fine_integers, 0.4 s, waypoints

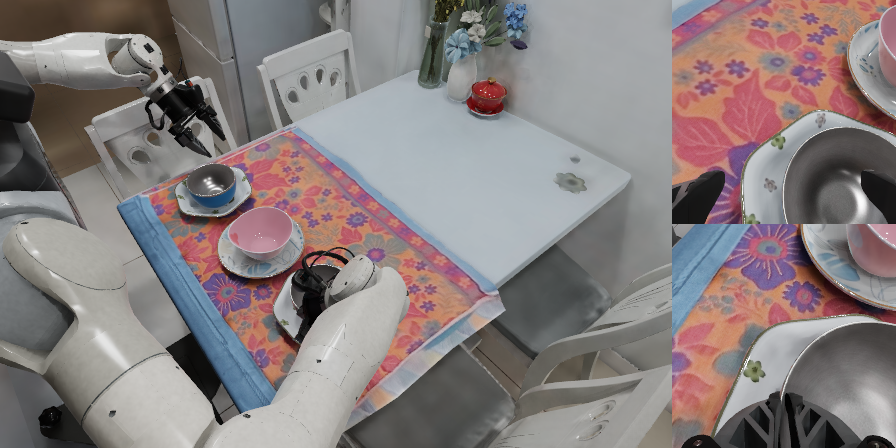R 306 -211 85, -12 59 -80, 93 34 11, 4. L 406 296 140, 29 -56 -78, -81 -58 11, 79. Camera 66 -593 832, 43 52 -74, 77 -64 0
30553,-21086,8462,-14592,-21676,-6104,404,40578,29561,13969,23676,-11643,7550,7863

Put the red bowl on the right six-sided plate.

30472,-20998,6871,-14558,-21642,-6136,0,40604,29576,13991,23684,-11652,7542,7975
